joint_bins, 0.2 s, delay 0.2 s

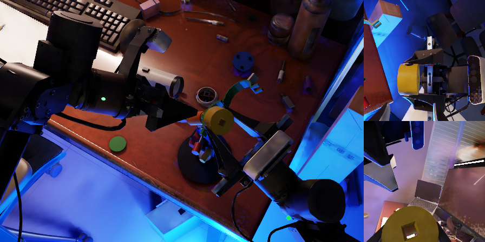R joints 37 74 35 64 -12 -9, 300 -41 334, 59 70 40, 68 -70 21, 42. L joints -27 97 123 -69 47 -10, 294 15 383, 10 -87 -49, -64 -43 64, 39. Camera 2 -4 879, 48 4 -88, 2 -100 -3

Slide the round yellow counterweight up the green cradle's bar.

127 128 128 128 127 129 0 129 123 116 138 131 126 118
